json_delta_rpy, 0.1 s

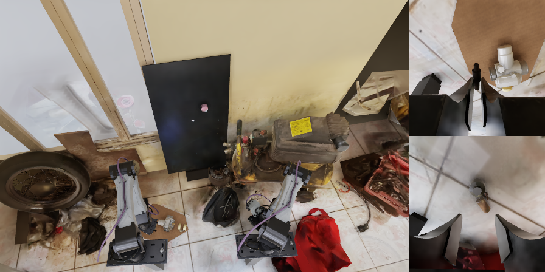R 155 -304 82, 24 20 -95, 63 -78 -1, 51. L 162 261 111, 11 18 -98, 89 -45 1, 10. Camera -148 -25 1443, 54 -1 -84, -5 -100 -2

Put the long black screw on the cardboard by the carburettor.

{"left": {"position": {"x": 0.8, "y": 3.0, "z": -13.1}, "rotation": {"roll": 0.2, "pitch": 0.1, "yaw": 2.9}, "grip": 0.00}}
